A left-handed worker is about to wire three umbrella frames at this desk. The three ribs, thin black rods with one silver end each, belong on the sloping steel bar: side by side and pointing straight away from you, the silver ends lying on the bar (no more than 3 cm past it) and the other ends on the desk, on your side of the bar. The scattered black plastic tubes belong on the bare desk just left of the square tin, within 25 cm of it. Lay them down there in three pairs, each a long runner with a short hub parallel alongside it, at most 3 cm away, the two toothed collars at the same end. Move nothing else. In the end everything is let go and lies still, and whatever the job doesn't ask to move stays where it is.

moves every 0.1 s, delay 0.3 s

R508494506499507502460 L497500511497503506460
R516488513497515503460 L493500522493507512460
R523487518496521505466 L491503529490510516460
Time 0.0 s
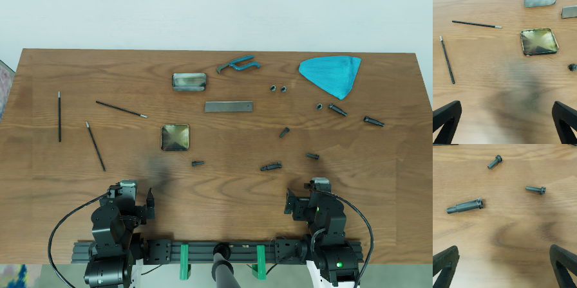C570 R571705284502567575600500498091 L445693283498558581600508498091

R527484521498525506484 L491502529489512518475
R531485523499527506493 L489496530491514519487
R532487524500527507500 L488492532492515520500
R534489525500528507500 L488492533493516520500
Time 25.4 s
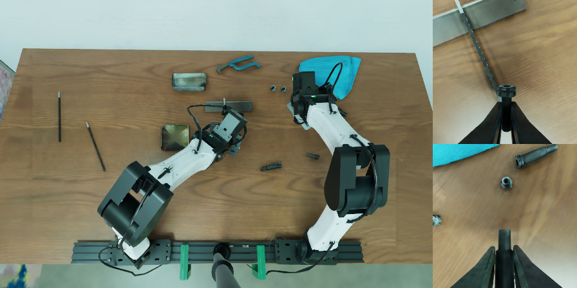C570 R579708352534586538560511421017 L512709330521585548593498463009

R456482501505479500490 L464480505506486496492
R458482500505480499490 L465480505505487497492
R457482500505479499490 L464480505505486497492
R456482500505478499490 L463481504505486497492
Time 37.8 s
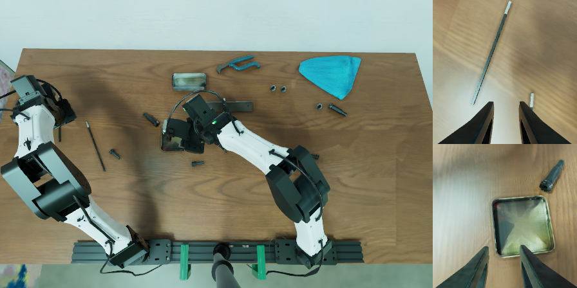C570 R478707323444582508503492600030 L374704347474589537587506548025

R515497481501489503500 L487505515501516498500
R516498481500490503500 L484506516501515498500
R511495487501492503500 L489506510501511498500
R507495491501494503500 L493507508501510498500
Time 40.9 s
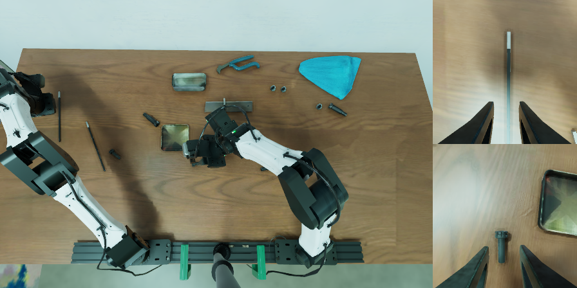C570 R489714312441580494481493598030 L360712358489590541598503520025

R502524498496500497500
R502524498496500497500
R502522497496500497500
R503522497495500497500
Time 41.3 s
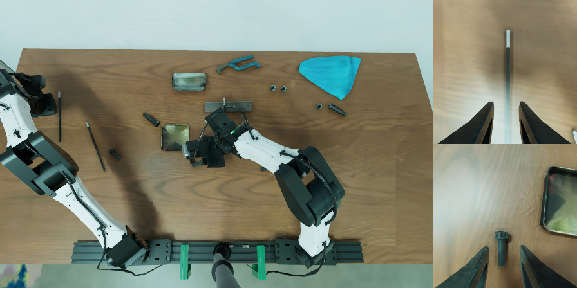C570 R489718312442581493480495598030 L360712357489591541598503520025

R502523497495500497500
R502521497496500497500
R501517498497500497500
R501514498497500498500
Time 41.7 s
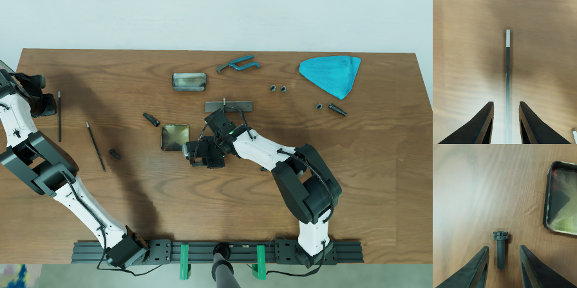C570 R489720312442581492480496598030 L361712357489591541598503520025

R502514498497500498500
R502514498497500497500
R501514498497500497500
R501512498498500498500
R500506500
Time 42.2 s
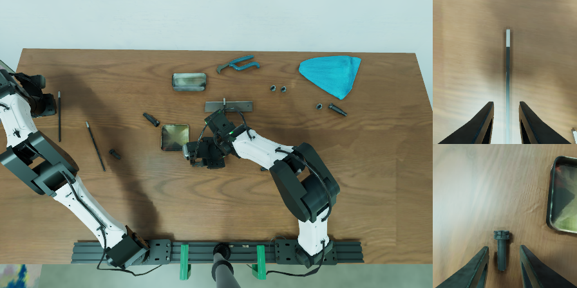C570 R489721312443581491480497598030 L361712357489591540598503520025

hold
hold
hold
hold
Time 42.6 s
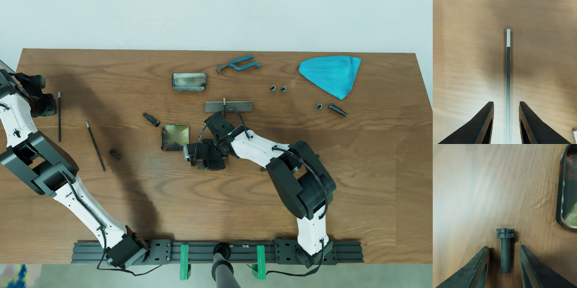C570 R490724311444582489480500598030 L360712357489591540598503520025

R499501501500500500470
R500501501500500500470
R500501500500500499491
R500501500500500499492
R501501500500500499492
R502501500500500499492
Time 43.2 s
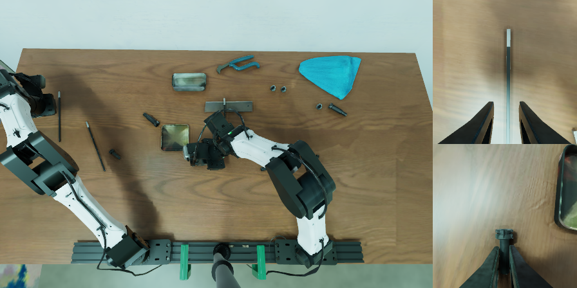C570 R489724311444582489480499598009 L360712357489591540598503520025

R501487500502500501492
R501473500503500502492
R499459500505501503492
R495446504508501505492
R484442510509504506492
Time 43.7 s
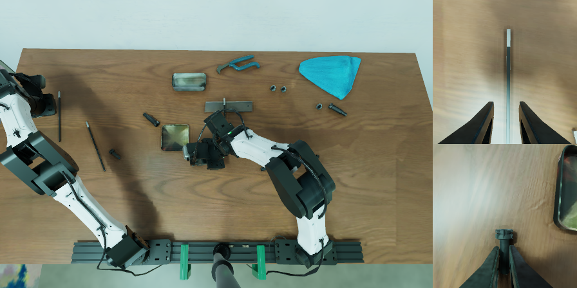C570 R490724311444582489480500598009 L360712357489591540598503520025

R475446512508507504492
R466456512506510503492
R462462511504513501492
R461470514503516501492
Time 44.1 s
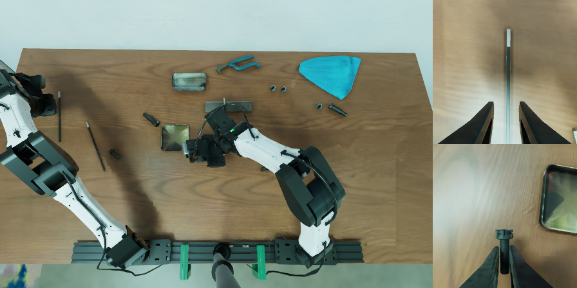C570 R487713314443582495483494598009 L360712357489591540598503520025

R461480515501518501492
R462494514499519500492
R462499515498520500492
R461496516499522501492
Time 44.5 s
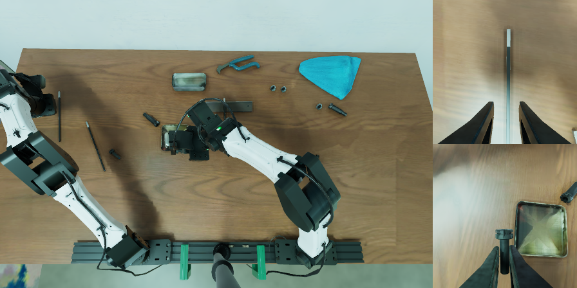C570 R474703317441581506493488599009 L360712357489591540598503520025

R460492518499522503492
R459491518500523505492
R459492518500523506492
R460494517499524507492
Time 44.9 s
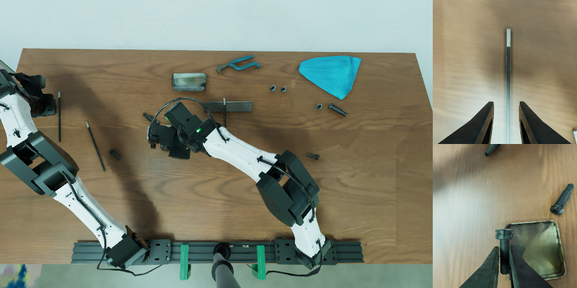C570 R462705321444582515511490599009 L360712357489591540598503520025

R460494517499524508492
R461495517499524508492
R461497517499524509492
R474496512499518507492
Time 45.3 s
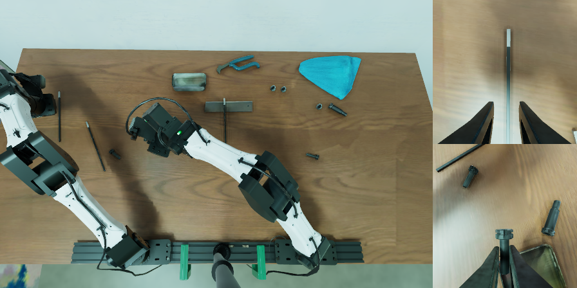C570 R448706326444579526531491595009 L360712357489591540598503520025

R478499510498517507492
R478498511499515507492
R477498510500515507492
R483499504499511505492
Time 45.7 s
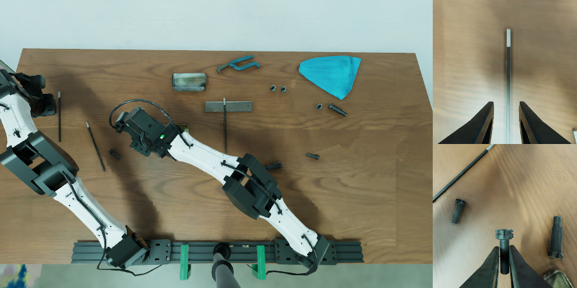C570 R438708330445576535548495588009 L360712357489591540598503520025

R488502502499509504492
R490501502499507504492
R491501503500506503492
R491501502500505503492
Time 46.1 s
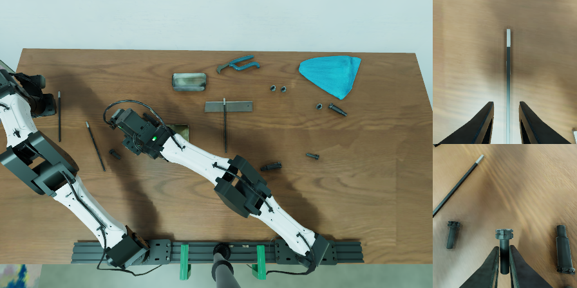C570 R433710333445574540557498582009 L360712357489591540598503520025

R491500501501505503492
R490499500501505503492
R490498501501504503492
R490496501501504503492
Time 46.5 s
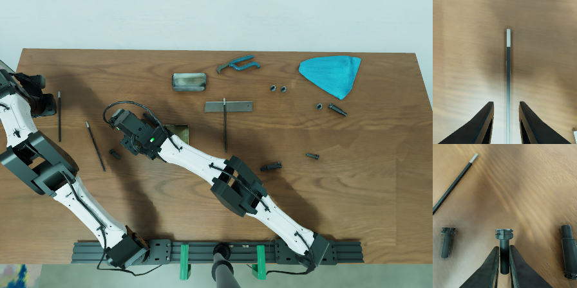C570 R432714334447574541560499580009 L360712357489591540598503520025

R493495500501503503492
R495493499501503502492
R495493498
R495493498
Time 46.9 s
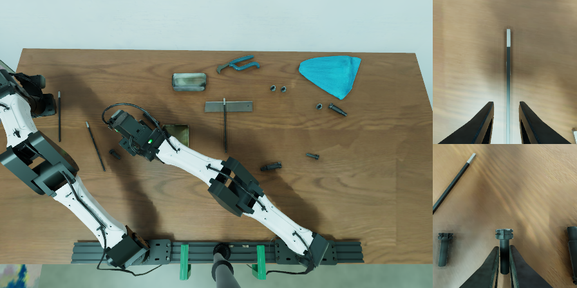C570 R430715335447573543562500578009 L360712357489591540598503520025

R495493498
R497495499
R498496500
R499497501
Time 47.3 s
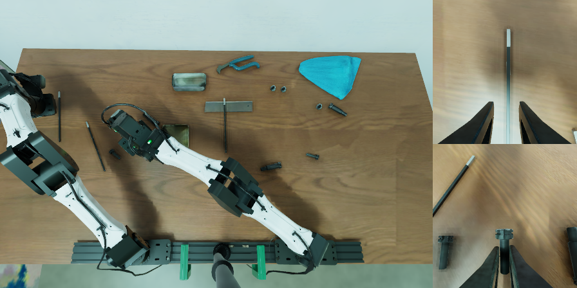C570 R429715334447573544563500577009 L360712357489591540598503520025

R500498501
hold
R501502499
R501502499
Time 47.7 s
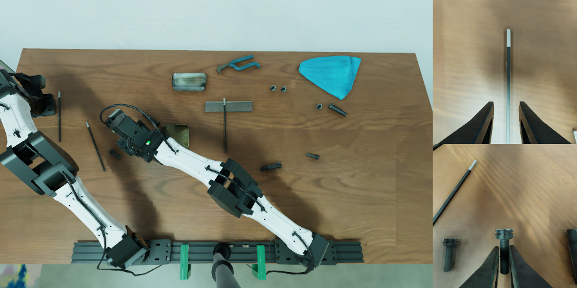C570 R428713334446572545564500577009 L360712357489591540598503520025

R501502499
R501502499
R501502499
R501502499
R501502499
R501509499 L500510499499500499500
R500515499499499499492 L500518498
R500519498 L501523497498500498500
R500517498 L502523496497500497500
R500517498498499498492 L501521497497500497500
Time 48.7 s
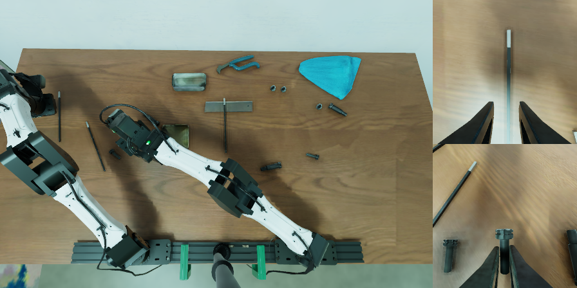C570 R428714334447572545564500577009 L360713358488590541598504520025

R500516498 L501522498497500497500
R500515498 L501521498498500498500
R498509499 L500518499
R498505500 L500516499498500498500
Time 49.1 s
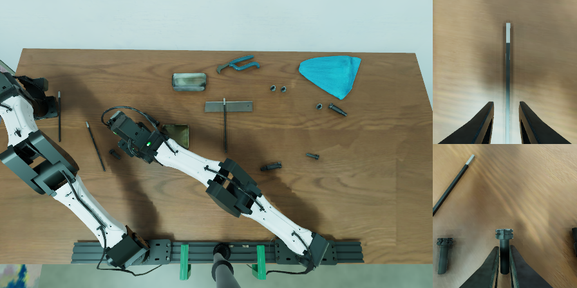C570 R429719334448573544564500577009 L361718357490591539598502520025

R498507499 L501518498497500497500
R498510499 L501519498498500498500
R500511499 L499513500
R501512498 L499506500
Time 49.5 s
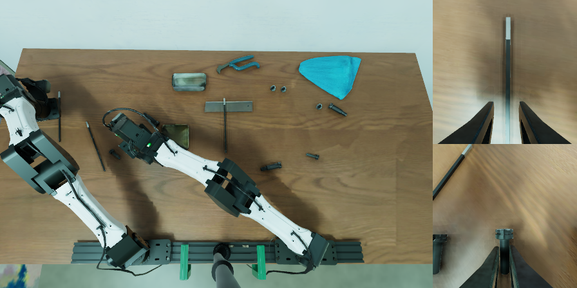C570 R429720334448573544564500577009 L361721357491592538598502520025

R501511498 L500507499
R500509498 L500507498
R500509498 L500506498
R500508498 L500506498
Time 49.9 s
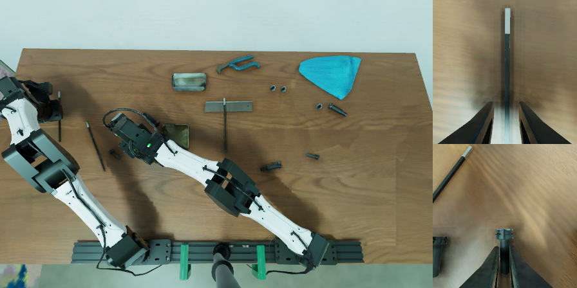C570 R428720334447573544564500577009 L361723357491592538598502520025

R500505498 L500506499
L500506499
L500505499
hold
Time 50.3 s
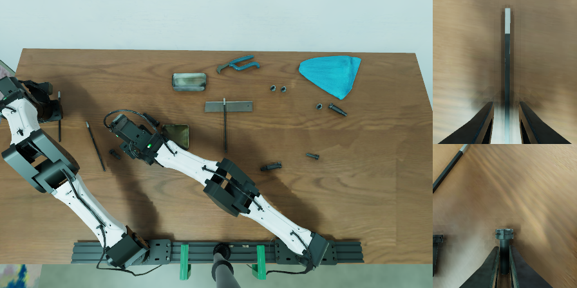C570 R429722334448573544564500577009 L361723357491592538598502520025

hold
hold
R500499500500500499523 L499500500500500499474
R500499500500500499523 L499500500500500499475
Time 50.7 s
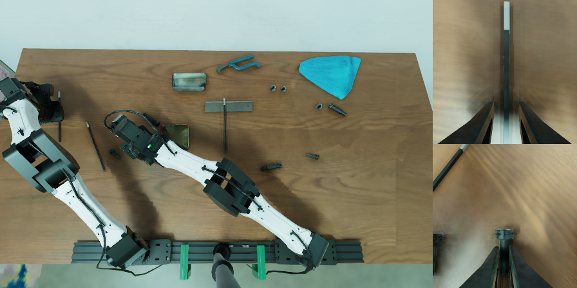C570 R429723334448573544564500577009 L361725357491592537598501520025

R500499500500500500516 L500500500500500499493
R499497501
R499496501
R499496501
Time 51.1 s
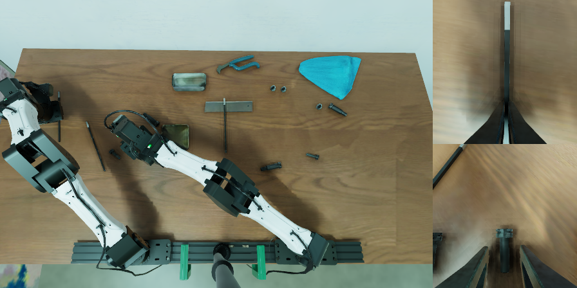C570 R429724334448574543564500577030 L361725357492592537598501520004

R499492501 L500496500
R499487501 L500491500501500501497
R498477501501500502500 L500484501
R496467503503500504500 L500476501502500502497
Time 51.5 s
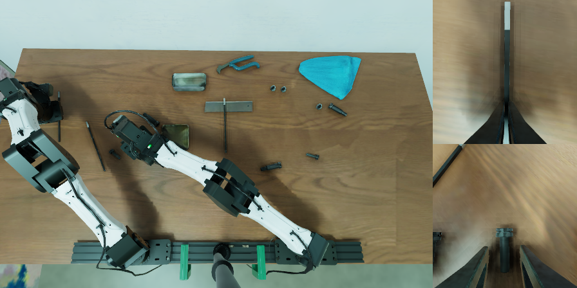C570 R429724334448574543564500577030 L361724356492593537598500520004

R499454503504500505500 L500462501504500504497
R502441503504499505500 L500450502506500505497
R515435501505496503500 L510441502506500506497
R527435501506494501500 L519435502507499507497
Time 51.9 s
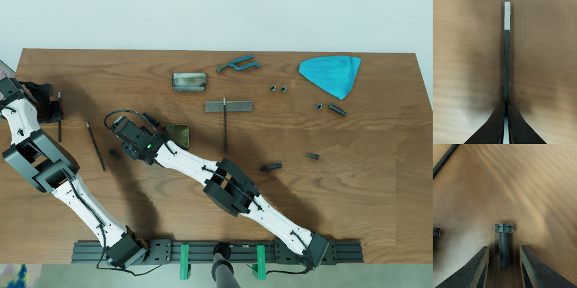C570 R430724333450575542564500577030 L361724356493593536598500520004

R533442501506492500500 L524437502507499507497
R539454505506491498500 L532448504506498506497
R544467505505491496500 L539460504505498504497
R545474503505490496500 L542469501504497503497
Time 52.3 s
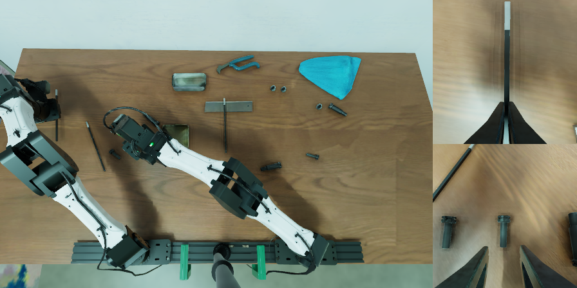C570 R436713330449576540559497580030 L365713354491592539598502520004

R544475501505489496500 L542473500504496503497
R543474500504489496500 L541474499504496503497
R542472500505489497500 L540474499504496503497
R544473499504489497500 L540475499504496503497
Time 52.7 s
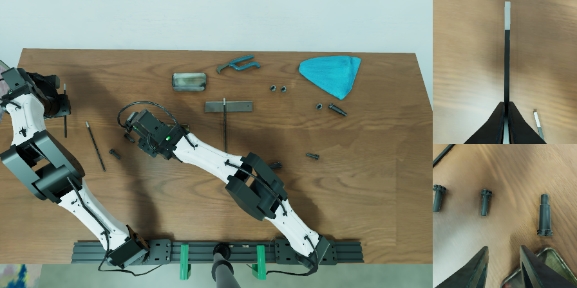C570 R451711330453580537552491585030 L378709355490591540598502519004

R545476498504489497500 L540476498504496504497
R545479498503490497500 L540477498504497504497
R546481497502490497500 L540478498504497503497
R546482496502490497500 L539478498505497503497
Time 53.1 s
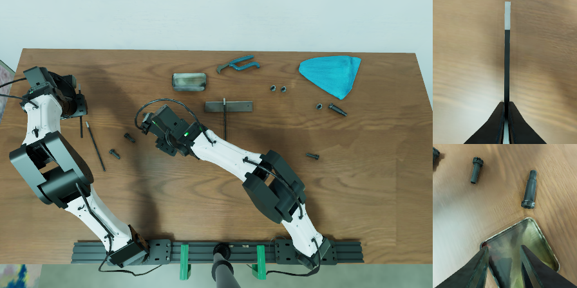C570 R465708330454583533542488590030 L391708354490591540598502520004

R545482495502490498500 L538479497505497503497
R544482495502490498500 L539479497505497503497
R544482495502491498500 L539479497505498503497
R544483495502491499500 L539480498506498503497
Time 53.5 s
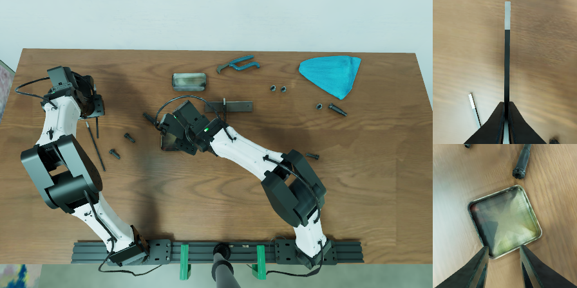C570 R479708329457586529534486593030 L405707353490591540598502518004

R545484495502491499500 L539481497506498503497
R545485494502492500500 L539481497506498502497
R544486494502492500500 L539481496506498502497
R544487493501493500500 L538481497506498502497
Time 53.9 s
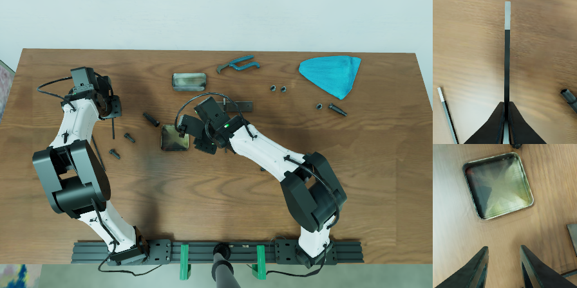C570 R494707328460588524527486595030 L419707353492591541599502516004

R544487493501493500500 L538482497506498502497
R544488493501494501500 L538482497506498502497
R543488492502494502500 L538482496507498501497
R543489492502495502500 L538482496507499501497
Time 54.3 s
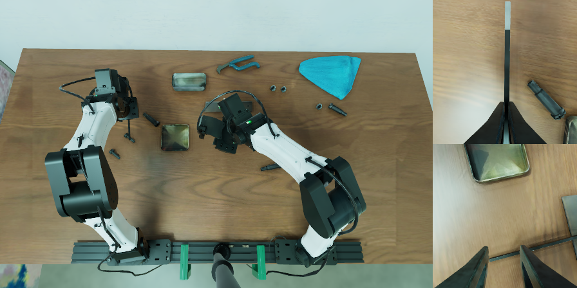C570 R509706327461590521522487597030 L433706352493591542599502513004

R543489491501495502500 L538482496507499501497
R542490492502496503500 L538483497507499501497
R542490492502496503500 L537483497507499501497
R542490491502497503500 L537483496507498500497
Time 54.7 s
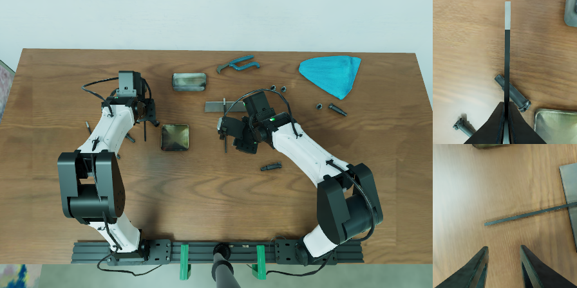C570 R524706326462590519520489597030 L447706351494590543599501510004

R541490491502497504500 L537483496508498500497
R540491491503498504500 L537482496508498500497
R540491491503499504500 L537482496508499500497
R540492490503499504500 L537482497508499499497
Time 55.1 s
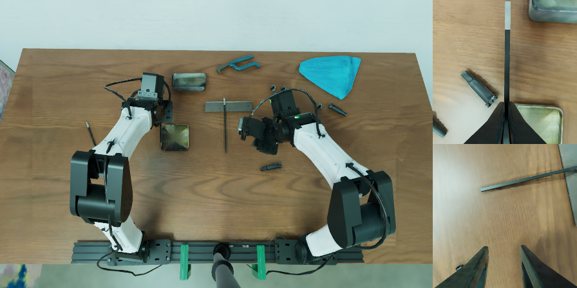C570 R539705325461590518521490597030 L460706350496589545600501507004

R540492491504500505500 L537483498508498499497
R539492491504500505500 L537483499508498499497
R539492491504501505500 L538484500508498499497
R538492491505501505500 L539484503508498498497
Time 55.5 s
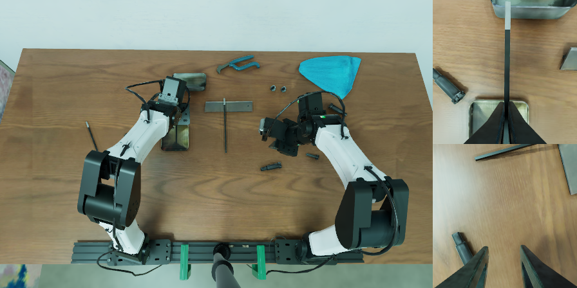C570 R554705324460590519524490597030 L474706349499589546600500503004

R538493491506502505500 L539486505508497498497
R537497491505502506500 L539491504507497498497
R536501491504502506500 L539495503506497498497
R521502493503500505500 L526493504506497499497
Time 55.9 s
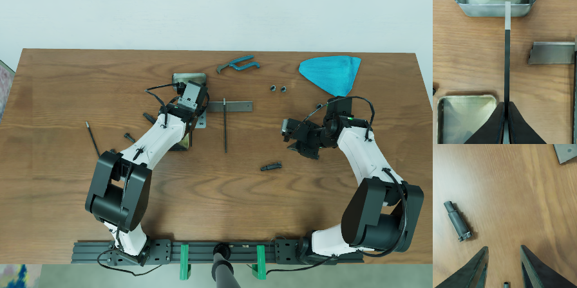C570 R568704323458588523530490595030 L487705347501587549600498500004

R517507494502499505500 L522495505506497499497
R516509495502500505500 L520495506506496499497
R519510495502501505500 L522496506506497499497
R513506496502501504500 L518494504505497499497
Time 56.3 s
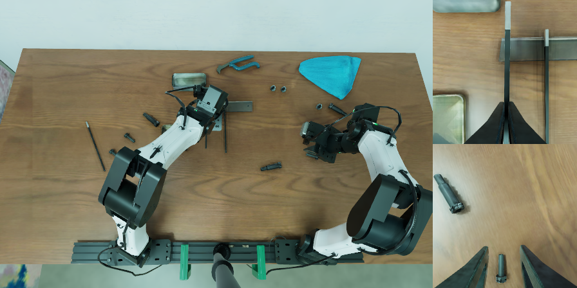C570 R579706321456586526533488594030 L497707346502587549600497500004

R507506497501500504500 L513495504505497499497
R504506498501500504500 L510495506505497500497
R505508498500500504500 L509497505505497500497
R505506499501501503500 L509497504505498500497
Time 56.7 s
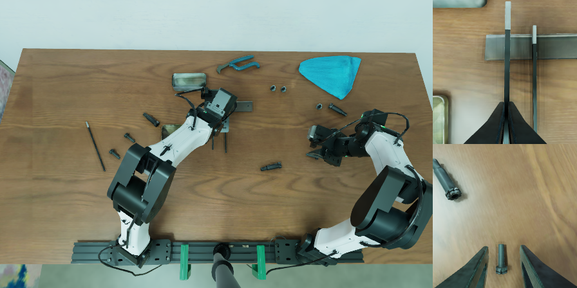C570 R584709320454585526535490593030 L502710346503587549600497500004

R505505501502501503500 L509495504505498500497
R505504501502501503500 L508495504505498500497
R505505501502501503500 L508496504504498500497
R505504501502501502500 L508495505504498500497
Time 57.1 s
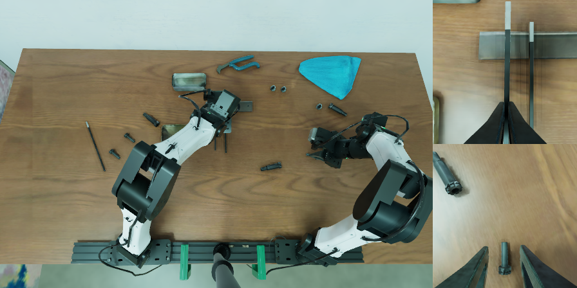C570 R585713319452584525535493593030 L504712346502587549600498500004

R503501502502501502500 L507492505505498500497
R502498501502501502500 L506490504505498500497
R502497502503501502500 L505488504505498499497
R502497502503501501500 L504488505505498499497
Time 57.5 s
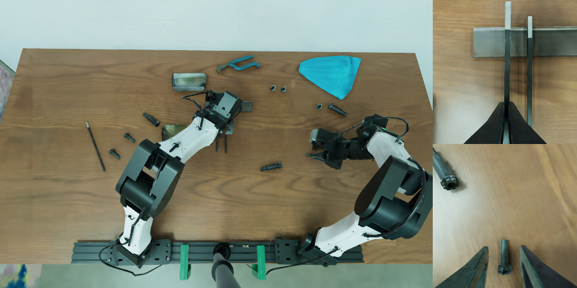C570 R586715319451584524536494593030 L505715346502588548600498500004

R502497502503501501500 L504488505505498499497
R501497502 L504488505505498499497
R501497501 L504489504505498500497
R500498500 L503490503504499500497
R500498499 L501492502
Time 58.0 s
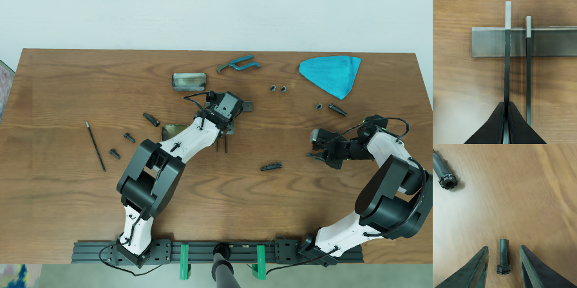C570 R587715319451583525536493593030 L506714346501587549600498501004

L500493502
L500494501
L500494501
L500494501
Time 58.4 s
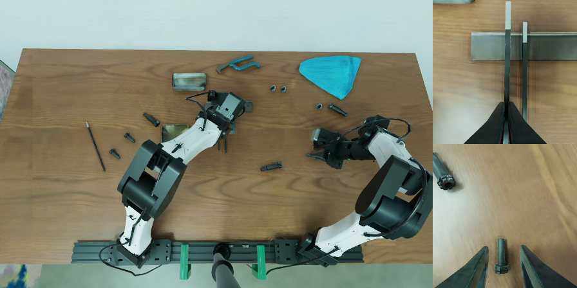C570 R587715319450583526537493593030 L506713347500586551600499502004

L500495501
R500498500 L500495501
R500498501 L500497500
hold
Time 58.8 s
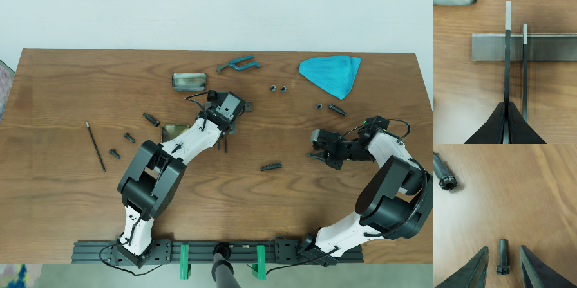C570 R587715319450583526537493593030 L506713347500586552600499502004

hold
hold
hold
hold
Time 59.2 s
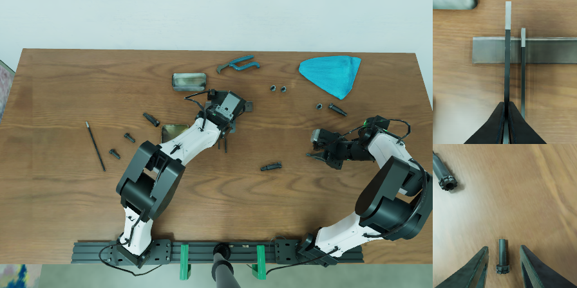C570 R587715319450583526537492593030 L507712347501585553600498502004

R500508500498500501500 L499508500498500501497
R499514501496500502500 L499514500
R499519500495499503500 L500518500497500502497
R499519499495500503500 L500520499496501502497
R500517501496500503500 L499524498495500503497
R500515502497500502500 L499526498495501503497
R499516501496500502500 L499528497495500503497
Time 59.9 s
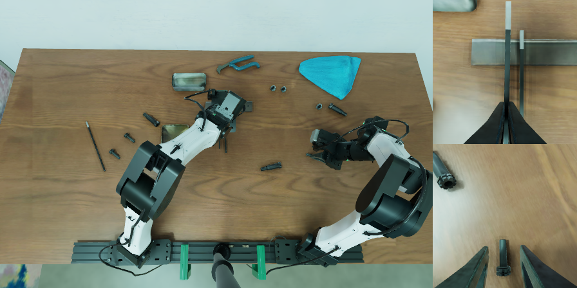C570 R587718319449583524537495593030 L507711348501585553600497502004

R499516501496500502500 L499527497495500503497
R499514500497500502500 L498526497495500503497
R500514500497500502500 L498527497495500503497
R499514500496500502500 L498526498496500502497
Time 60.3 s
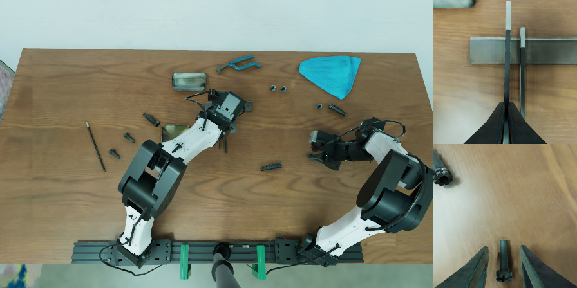C570 R587720319449583524537496593030 L507714348501585552600498502004

R498513499496499502500 L498524498496500502497
R499511500497500502500 L498523496495501503497
R500509501 L497524494495501503497
R500508501 L498523495495501503497
